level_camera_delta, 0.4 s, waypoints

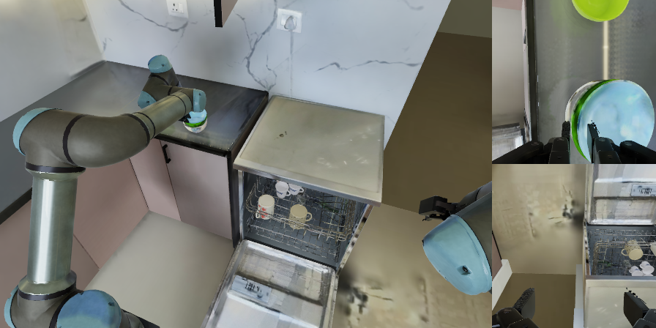R 410 474 331, 21 87 45, -93 3 37, 88. L -259 719 1050, 13 94 33, 36 -35 86, 20. Camera 199, 0 69 73, 100 0 0

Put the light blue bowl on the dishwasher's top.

L501512505500500501489
